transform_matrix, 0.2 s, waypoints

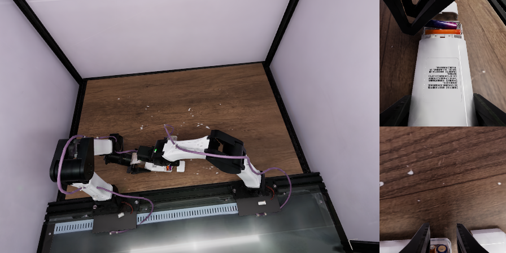R 181 51 29, 34 -9 -94, -21 -98 2, 24. L 163 160 14, -14 -82 -56, -99 17 0, 53. Camera -145 -25 921, 48 -3 -88, -11 -99 -2
right matrix: 0.916 -0.211 0.342 0.181 -0.190 -0.977 -0.094 0.051 0.354 0.021 -0.935 0.029; gripper: 0.024
left matrix: -0.098 -0.985 -0.141 0.163 -0.552 0.171 -0.816 0.160 0.828 -0.002 -0.561 0.014; gripper: 0.053

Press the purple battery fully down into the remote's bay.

right matrix: 0.913 -0.201 0.356 0.185 -0.181 -0.979 -0.090 0.052 0.366 0.018 -0.930 0.031; gripper: 0.026
left matrix: -0.106 -0.984 -0.146 0.164 -0.569 0.180 -0.802 0.163 0.815 -0.002 -0.579 0.011; gripper: 0.012
